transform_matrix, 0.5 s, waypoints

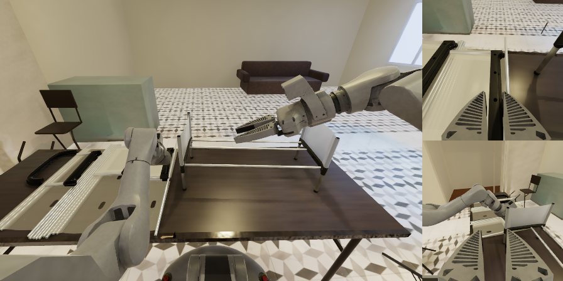R 218 -63 355, 17 87 -45, 98 -20 0, 50. L 474 265 50, 67 7 -74, 9 -100 0, 35. Base. Camera -236 27 596, 87 0 -50, 0 -100 1
right matrix: 0.088 0.981 0.175 0.218 0.444 -0.196 0.874 -0.063 0.891 0.000 -0.453 0.355; gripper: 0.050
left matrix: 0.738 0.094 0.669 0.474 0.066 -0.996 0.066 0.265 0.672 -0.005 -0.740 0.050; gripper: 0.035
base: 0.000 0.000 0.000

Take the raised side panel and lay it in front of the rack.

right matrix: 0.089 0.981 0.175 0.218 0.445 -0.196 0.874 -0.063 0.891 0.000 -0.453 0.355
left matrix: 0.737 0.094 0.669 0.475 0.066 -0.996 0.068 0.265 0.673 -0.006 -0.740 0.048; gripper: 0.000
